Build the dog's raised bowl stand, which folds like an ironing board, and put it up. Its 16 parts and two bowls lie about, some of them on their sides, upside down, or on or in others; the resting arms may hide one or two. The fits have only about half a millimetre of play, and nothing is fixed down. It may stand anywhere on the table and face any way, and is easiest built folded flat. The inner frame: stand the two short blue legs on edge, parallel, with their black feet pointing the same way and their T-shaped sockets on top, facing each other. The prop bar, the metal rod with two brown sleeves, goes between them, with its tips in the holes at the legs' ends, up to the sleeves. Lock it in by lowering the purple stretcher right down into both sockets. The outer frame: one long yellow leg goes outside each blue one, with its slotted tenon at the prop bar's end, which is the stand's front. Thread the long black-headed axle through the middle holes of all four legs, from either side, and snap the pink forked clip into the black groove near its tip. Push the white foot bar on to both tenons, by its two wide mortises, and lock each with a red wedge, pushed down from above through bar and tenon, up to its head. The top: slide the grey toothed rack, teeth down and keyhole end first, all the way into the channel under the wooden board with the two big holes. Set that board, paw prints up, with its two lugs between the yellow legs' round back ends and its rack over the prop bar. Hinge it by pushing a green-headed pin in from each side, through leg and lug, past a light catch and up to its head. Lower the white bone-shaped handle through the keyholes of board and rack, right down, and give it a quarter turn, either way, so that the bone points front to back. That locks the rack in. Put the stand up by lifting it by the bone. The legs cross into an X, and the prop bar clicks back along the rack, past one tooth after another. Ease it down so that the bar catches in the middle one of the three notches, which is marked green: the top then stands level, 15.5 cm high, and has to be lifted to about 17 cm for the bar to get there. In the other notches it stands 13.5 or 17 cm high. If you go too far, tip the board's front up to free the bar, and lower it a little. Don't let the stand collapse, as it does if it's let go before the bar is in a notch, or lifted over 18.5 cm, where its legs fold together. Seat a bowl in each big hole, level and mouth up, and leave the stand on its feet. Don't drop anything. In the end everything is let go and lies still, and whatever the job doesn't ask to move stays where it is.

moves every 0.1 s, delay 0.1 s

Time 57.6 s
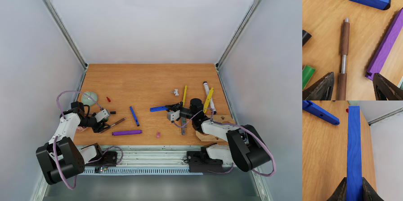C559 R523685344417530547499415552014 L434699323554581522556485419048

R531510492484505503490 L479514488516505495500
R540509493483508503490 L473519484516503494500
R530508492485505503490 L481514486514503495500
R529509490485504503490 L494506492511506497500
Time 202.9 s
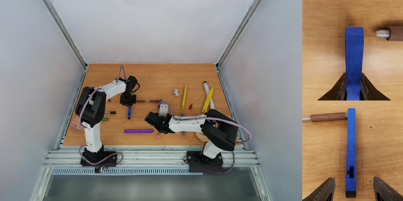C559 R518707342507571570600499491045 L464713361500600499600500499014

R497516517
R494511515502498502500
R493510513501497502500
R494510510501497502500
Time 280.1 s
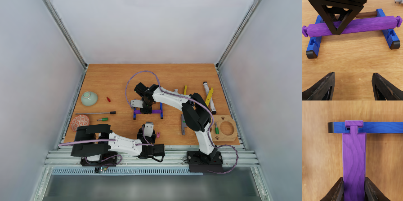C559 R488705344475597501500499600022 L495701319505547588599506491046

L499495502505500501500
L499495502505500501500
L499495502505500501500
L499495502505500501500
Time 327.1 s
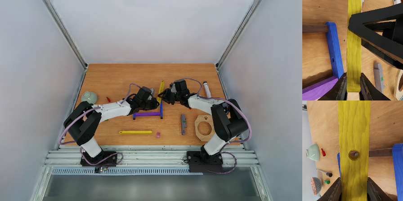C559 R514693368432562539562577485026 L513693354564568536576438482014

R500500500501500500531
R500500500501500500529
hold
R500498501
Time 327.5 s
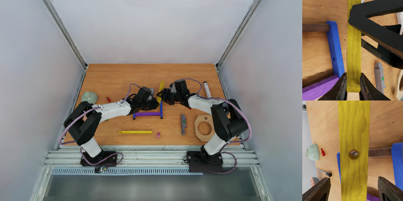C559 R514693368432562539562577485056 L513694353563569536577438482014

R500498502
R500498502
R508491498
R516485494
R523479489
R527479486
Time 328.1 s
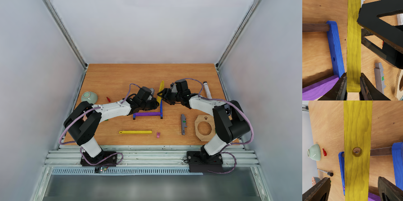C559 R517689367432560542560578486056 L513694353563569536577438482014

R520488475498495497500
R512498465497491495500
R502509462497485491493 L486498501
R497514464498480488493 L471497501
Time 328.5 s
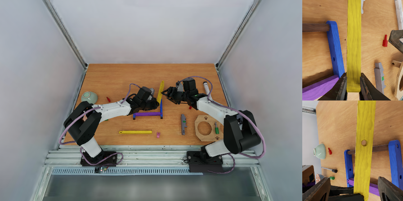C559 R522682362432560542562578491054 L513694353564568535576438482014

R495515473499482489495 L469497501
R492514476499482490495 L459496498
R490509479501482491495 L457494495
R489507481502481491500 L452496492502503501490
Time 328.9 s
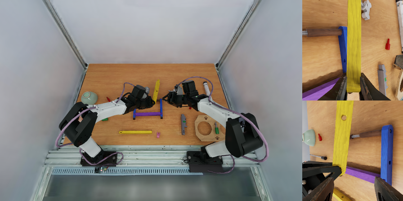C559 R522686356433566534569572498047 L505693356564568537576437485014

R487505482503480490500 L447498492501502502490
R487504483503480490500 L448499490501503502490
R488507483503480490500 L450500488500504503490
R492509487501485491500 L465503487500505502490
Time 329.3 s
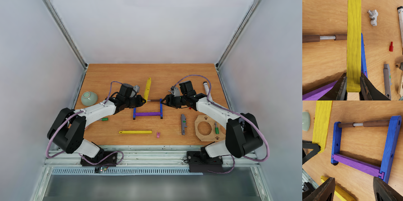C559 R519686351433569527574566513045 L490690357563567540576436486014

R493511488500485491500 L465504485499506502490
R493511488500484490500 L463505484499506502490
R491510487502483489500 L454505485498505502490
R493510489501486491500 L464504486499504502490
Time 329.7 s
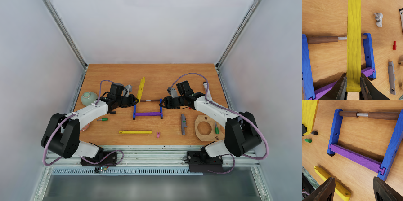C559 R517687347435573519575560527045 L476689358563567540576437486014

R494511487501486490500 L467503484499506502490
R494511488501485489500 L467505481498507501490
R492511486501483488500 L459505481497506501490
R494509489500487490500 L467504483498505501490
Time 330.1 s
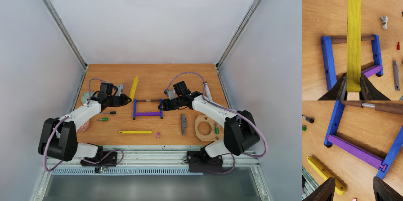C559 R515688344438577515576554536045 L466688359562567540577438485014

R495511488500487490500 L470503482498506500490
R496511487501486489500 L471500482499508500490
R493511485502483488500 L462498484499507499490
R494510489501486490500 L471496488500506499490
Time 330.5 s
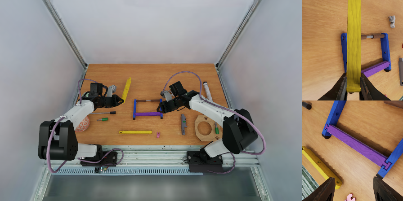C559 R513690340442581509574547549045 L452689357561569540578439488014

R496510489500486490500 L474494489500507499490
R496511488500486489500 L474496487499508498490
R494511485501484488500 L466498487498507498490
R495510487500487490500 L473500488498505498490
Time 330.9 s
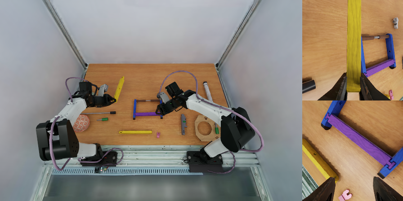C559 R511691337447585505570540559045 L440687358560569541579440486014

R495511485501484489500 L492502486497507497490
R495512484502481486500 L507501485498507496490
R492513479503477484500 L510500488498506495490
R491514476504475483500 L508499490498505496490
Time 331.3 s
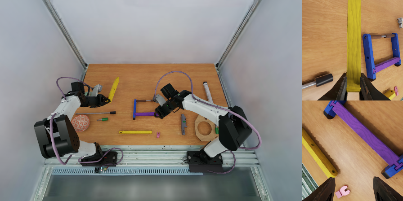C559 R508693333454589502563532571045 L435687357560570540579441485014

R494515476504475482500 L508500491498504496490
R495516477504475481500 L507500492498503496490
R495515478504475481500 L505500495499502497490
R496515478505475481500 L503501497
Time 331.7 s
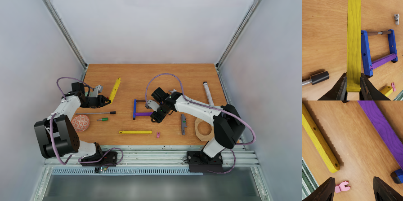C559 R504695327464593498550521584045 L437687355563568537577438483014

R497515477505474480500 L501501498
R498514478505474480500
R499514480504476481500 L499502500
R501513482504479482500
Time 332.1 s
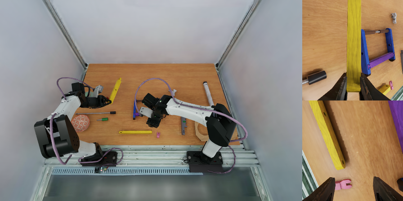C559 R499698320479598498528508596045 L438686355564567536576437482014

R504512484503482483500
R505509489501487486500
R505508491501489488500
R505508492500490488500
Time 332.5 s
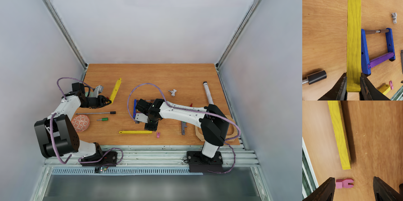C559 R498700317487599500515502599045 L438687354564567536576437482014

R504508490501489488500
R502508489501488488500
R503508489501488487500
R505507491500491489500
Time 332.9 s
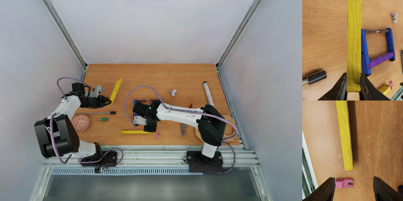C559 R497700315491600502508499600045 L438687354564567536576437482014

R506507494499493490500
R508506496498496491500
R508506497498497492500
R507506497498497492500
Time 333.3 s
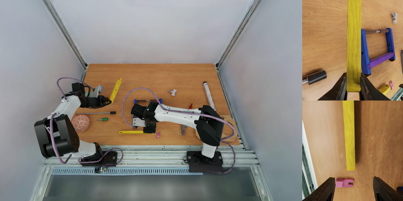C559 R497701314494600502503498600045 L438687354564567536576437482014

R507505497498497493500
R506505497498498493500
R506503496499498495500
R504500497499499497500
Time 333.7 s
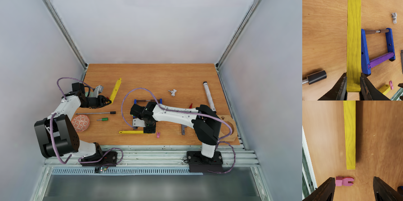C559 R498702314499600501501499600045 L438687354564567536576437482014

R502499498
hold
hold
hold
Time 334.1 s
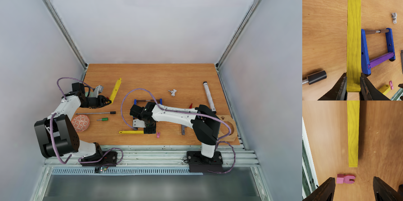C559 R499702313500600501501499600045 L438687355564567536576437482014

hold
R501512501
R502521501
R504525501
R505530500
R504528501
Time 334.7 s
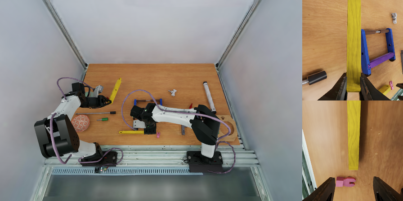C559 R499706313501600500500500600045 L438687355564567536576437482014

R503526501
R502522501
R502519501
R502518501
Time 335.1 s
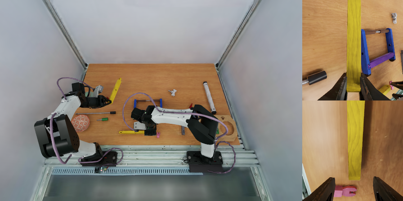C559 R499711313500600501500499600045 L438687355564567536576437482014

R503519501
R504519500
R505520500
R505516500
